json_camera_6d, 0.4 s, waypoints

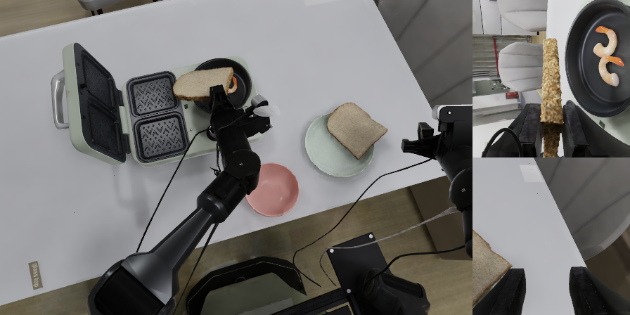R 409 -59 612, 24 -51 83, 96 2 -27, 33. L -43 -133 660, -25 -73 63, 11 63 77, 12. Camera 763, -1 -31 -95
{"right": {"position": [0.409, -0.059, 0.612], "rotation": [-0.125, -0.862, -0.492, 0.962, 0.015, -0.272], "gripper": 0.033}, "left": {"position": [-0.043, -0.133, 0.660], "rotation": [0.961, -0.268, 0.075, 0.114, 0.627, 0.771], "gripper": 0.012}}

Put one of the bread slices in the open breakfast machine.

{"right": {"position": [0.409, -0.059, 0.612], "rotation": [-0.125, -0.862, -0.491, 0.962, 0.015, -0.271], "gripper": 0.034}, "left": {"position": [-0.128, -0.145, 0.669], "rotation": [0.893, -0.424, 0.152, 0.163, 0.618, 0.769], "gripper": 0.011}}
